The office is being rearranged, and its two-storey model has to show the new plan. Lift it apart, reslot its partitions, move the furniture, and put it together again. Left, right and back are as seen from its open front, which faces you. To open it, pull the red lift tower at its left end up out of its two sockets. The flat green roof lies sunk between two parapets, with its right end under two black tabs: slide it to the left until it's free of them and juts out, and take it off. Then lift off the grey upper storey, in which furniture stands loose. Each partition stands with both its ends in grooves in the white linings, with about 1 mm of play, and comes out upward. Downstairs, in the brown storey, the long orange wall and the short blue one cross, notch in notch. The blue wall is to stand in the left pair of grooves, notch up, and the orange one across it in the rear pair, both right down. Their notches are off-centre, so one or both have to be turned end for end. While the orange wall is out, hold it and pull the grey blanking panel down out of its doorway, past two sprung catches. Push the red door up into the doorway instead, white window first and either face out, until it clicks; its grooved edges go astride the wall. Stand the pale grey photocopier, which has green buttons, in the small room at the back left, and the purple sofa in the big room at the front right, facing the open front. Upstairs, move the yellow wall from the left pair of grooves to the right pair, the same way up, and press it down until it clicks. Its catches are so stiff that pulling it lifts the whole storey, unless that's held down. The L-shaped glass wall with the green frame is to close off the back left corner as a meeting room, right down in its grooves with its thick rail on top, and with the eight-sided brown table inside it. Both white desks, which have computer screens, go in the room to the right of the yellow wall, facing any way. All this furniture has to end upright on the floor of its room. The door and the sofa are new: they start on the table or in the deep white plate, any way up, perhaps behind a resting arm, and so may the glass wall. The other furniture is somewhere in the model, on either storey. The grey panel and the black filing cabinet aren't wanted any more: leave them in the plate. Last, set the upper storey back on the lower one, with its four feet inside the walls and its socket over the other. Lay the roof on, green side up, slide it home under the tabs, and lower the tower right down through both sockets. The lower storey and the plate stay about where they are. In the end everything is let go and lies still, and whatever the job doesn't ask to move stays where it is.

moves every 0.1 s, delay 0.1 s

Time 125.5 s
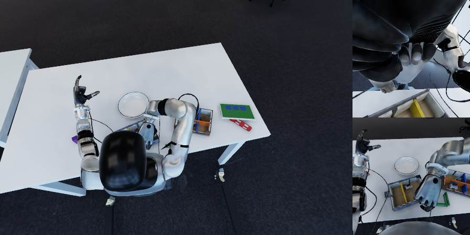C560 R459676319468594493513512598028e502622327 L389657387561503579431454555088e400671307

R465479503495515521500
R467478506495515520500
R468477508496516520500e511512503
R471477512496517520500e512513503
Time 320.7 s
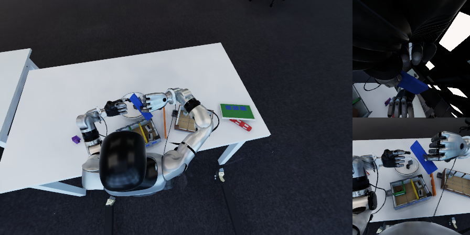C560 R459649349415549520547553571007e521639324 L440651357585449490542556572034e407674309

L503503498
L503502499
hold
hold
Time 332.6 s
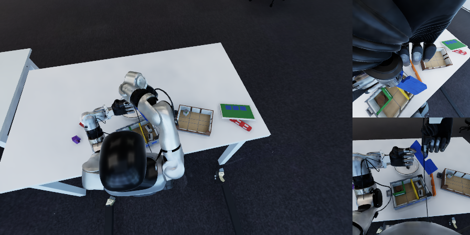C560 R458647349473579444460438432008e481609316 L450647355586449489543557570026e412674312

L500499499501500499505
hold
hold
hold
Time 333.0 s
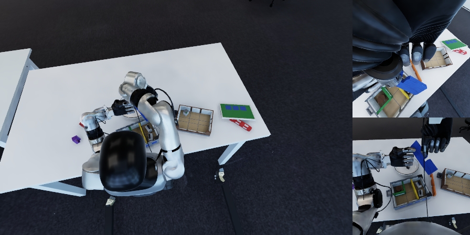C560 R458647349473579444460438432008e481609316 L450647355585449489543557570029e412674311

L493503500
L488507501
L485509503
L491506503e482497492
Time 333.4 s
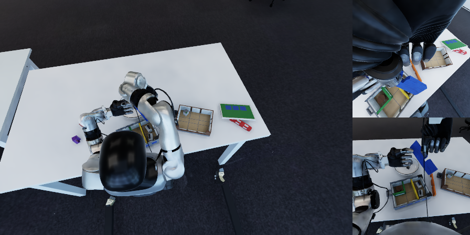C560 R458647349473579444460438432008e481609316 L447648355585449489543556570029e409674310

L492505502e483496493
L493503500
L493503501
L492503501
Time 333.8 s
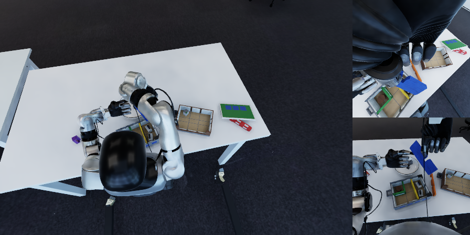C560 R458647349473579444460438432008e481609316 L444651356585449488543557570029e403673307

L491504502
L490504503e488495494
L491503502e488495495
L494501501
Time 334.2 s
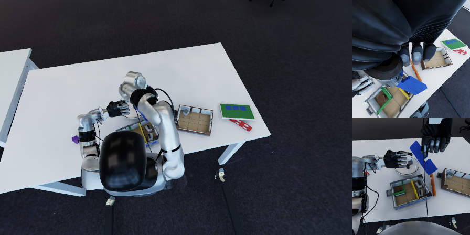C560 R458647349473579444460438432008e481609316 L442652356586450489543557570029e401673306

L498499500
L498498501
L497498500
L497498500
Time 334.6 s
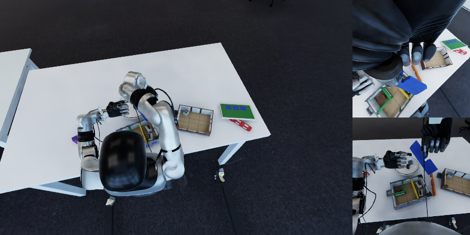C560 R458647349473579444460438432008e481609316 L442653356585449488543557570029e400672305

L497498500
L498498501
L498499501
hold
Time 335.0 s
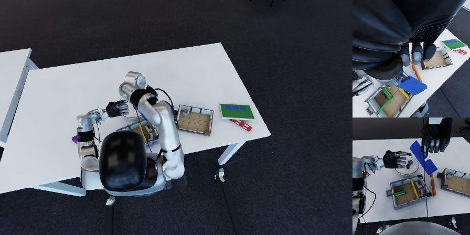C560 R458647349473579444460438432008e482609315 L441652356585449488544557570029e400672305

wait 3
R506493502503494499497
R513486503506487498497
R518486504508481497497
R518492503508479497497
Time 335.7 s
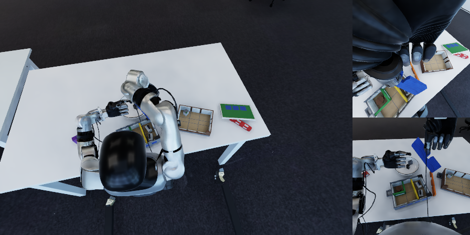C560 R462643350479582447467443425008e486607314 L441652356585449489543556570029e400672305

R517498503509479497497
R517500502509479497497
R516503502509478497497
R516505502509478497497
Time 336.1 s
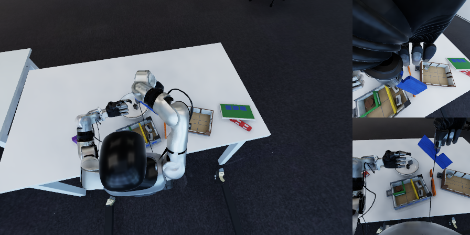C560 R469643352492587452484451414008e496605312 L441652356585449489543556570029e400672305

R515508502509478496497
R514509502510478496497
R514511502510477497497
R515512502510477497497
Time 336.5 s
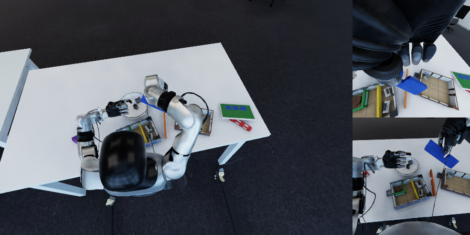C560 R475646353503592461504461408008e507606311 L441652356585449489543556570029e400672305

R515515502509478496497
R515516503509478496497
R515518503509478496497
R515519503509478496497
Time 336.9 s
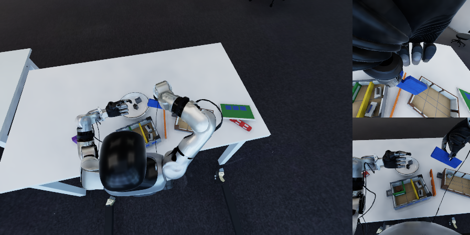C560 R482651354512596474525471408008e517610308 L441652356585449489543556570029e400672305

R514520502509477496497
R514520502509477497497
R514520502509477497497
R514520502509477496497
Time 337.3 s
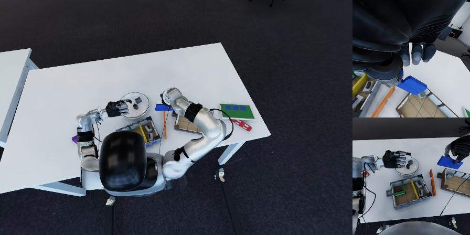C560 R489657355518598488546481413008e526617305 L441652356585449489543556570029e400672305

R513521502510477496497
R513521502510477496497
R513521502509477497497
R514520503509477497497e512520494
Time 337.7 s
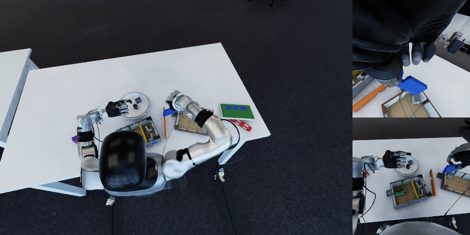C560 R495665357522598504565488425008e532624302 L441652356585449489543556570029e400672305

R514519503509478497497e510519495
R513515504511477497497
R510509506513477498497
R512512505511478498497
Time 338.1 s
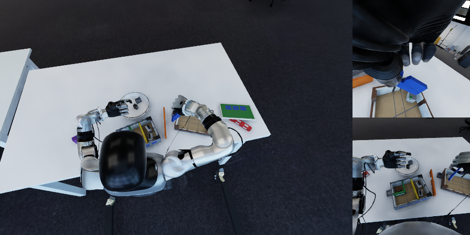C560 R502673358522596519580493441008e535629301 L441652356585449489543556570029e400672305

R512514504510479499497
R512515504509480498497
R506509503506486499497
R504506503505488499497
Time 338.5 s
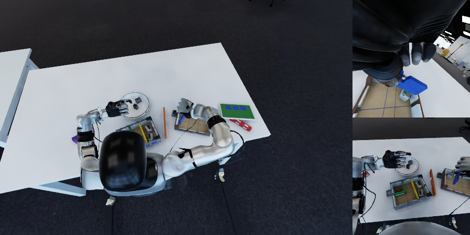C560 R508679359520593532591495458008e535631301 L441652356585449489543556570029e400672305

R503505502505488500497
R505507502505488500497
R501504502504491501497
R500502503504493501497
